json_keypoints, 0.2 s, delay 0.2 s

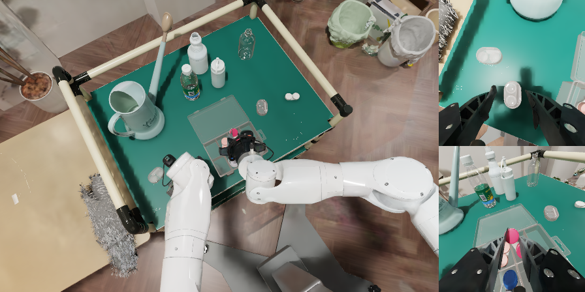R 628 -15 86, 75 -16 -65, -34 -92 -17, 28. L 586 203 55, 24 9 -97, 36 -93 0, 56. Camera 390 166 940, 25 -13 -96, -49 -87 -1
{"right": {"points": [538.2, 3.8, 163.4, 636.1, 6.8, 90.0, 619.7, -37.5, 82.0]}, "left": {"points": [557.1, 192.1, 170.8, 599.6, 167.8, 54.8, 572.5, 239.0, 55.0]}}

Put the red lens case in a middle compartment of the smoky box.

{"right": {"points": [540.6, 0.6, 155.9, 633.4, -9.2, 79.8, 626.6, -27.8, 76.6]}, "left": {"points": [560.0, 193.2, 160.8, 602.5, 168.2, 44.9, 574.9, 239.5, 44.6]}}
